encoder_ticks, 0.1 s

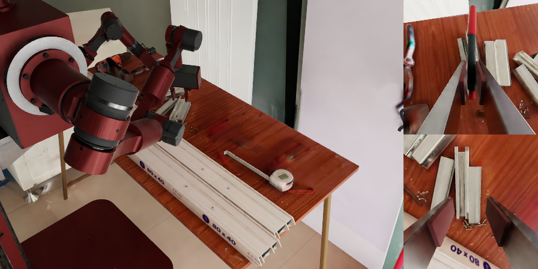R joints 147 -117 -96 -57 -7 103 -11, 524 11 82, 21 14 -97, 56 -83 0, 41. L joints -107 -107 119 -110 16 100 -11, 576 226 94, 54 -13 -83, -22 -98 1, 11. Camera -267 -934 873, 54 57 -62, 73 -69 0
3718,721,951,1399,1974,3216,1921,41,829,833,3406,793,2226,3184,1918,11

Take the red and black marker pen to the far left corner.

3719,720,952,1401,1973,3216,1924,41,796,865,3338,830,2218,3157,1901,0
